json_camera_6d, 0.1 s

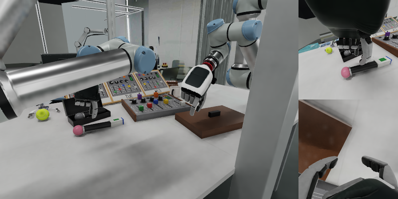R 210 54 736, -11 91 39, -65 23 -72, 48, tips 29 100 208, 31 161 208, 11 102 144, -14 105 142, -31 108 141. L -278 74 779, -3 96 29, -53 -26 80, 46, tips -31 93 213, -33 151 214, -14 98 148, 10 103 143, 26 109 141. Camera 398, 0 -95 -31
{"right": {"position": [0.210, 0.054, 0.736], "rotation": [0.750, 0.332, -0.572, -0.653, 0.234, -0.720], "gripper": 0.048, "thumb": [0.029, 0.100, 0.208], "index": [0.031, 0.161, 0.208], "middle": [0.011, 0.102, 0.144], "ring": [-0.014, 0.105, 0.142], "little": [-0.031, 0.108, 0.141]}, "left": {"position": [-0.278, 0.074, 0.779], "rotation": [-0.846, 0.132, -0.517, -0.533, -0.263, 0.804], "gripper": 0.046, "thumb": [-0.031, 0.093, 0.213], "index": [-0.033, 0.151, 0.214], "middle": [-0.014, 0.098, 0.148], "ring": [0.010, 0.103, 0.143], "little": [0.026, 0.109, 0.141]}}

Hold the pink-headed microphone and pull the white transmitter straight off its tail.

{"right": {"position": [0.210, 0.054, 0.736], "rotation": [0.751, 0.332, -0.571, -0.652, 0.233, -0.722], "gripper": 0.053, "thumb": [0.029, 0.100, 0.208], "index": [0.030, 0.160, 0.208], "middle": [0.011, 0.102, 0.144], "ring": [-0.014, 0.105, 0.142], "little": [-0.031, 0.108, 0.141]}, "left": {"position": [-0.277, 0.074, 0.779], "rotation": [-0.845, 0.132, -0.518, -0.534, -0.262, 0.804], "gripper": 0.053, "thumb": [-0.031, 0.093, 0.213], "index": [-0.033, 0.150, 0.214], "middle": [-0.014, 0.098, 0.148], "ring": [0.010, 0.103, 0.143], "little": [0.026, 0.109, 0.141]}}
